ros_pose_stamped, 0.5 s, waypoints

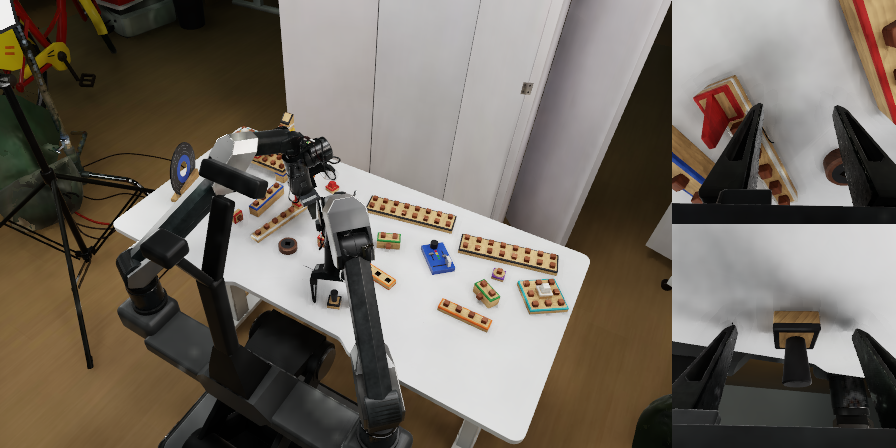R 220 -91 21, -31 -14 -94, 37 -93 1, 89. L 429 122 56, 15 -11 -98, -52 -86 2, 56. Camera -457 -517 1042, 61 38 -69, 53 -85 0
right_pose: {position: {x: 0.2204, y: -0.0912, z: 0.0205}, orientation: {x: 0.967, y: 0.187, z: -0.169, w: 0.039}}
right_gripper: {position: 0.0890}
left_pose: {position: {x: 0.4285, y: 0.1217, z: 0.0561}, orientation: {x: 0.960, y: -0.266, z: 0.085, w: 0.032}}
left_gripper: {position: 0.0565}

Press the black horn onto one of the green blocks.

right_pose: {position: {x: 0.2711, y: -0.0832, z: 0.0537}, orientation: {x: 0.975, y: 0.198, z: -0.104, w: 0.002}}
right_gripper: {position: 0.0897}
left_pose: {position: {x: 0.4283, y: 0.1218, z: 0.0560}, orientation: {x: 0.960, y: -0.266, z: 0.085, w: 0.032}}
left_gripper: {position: 0.0572}
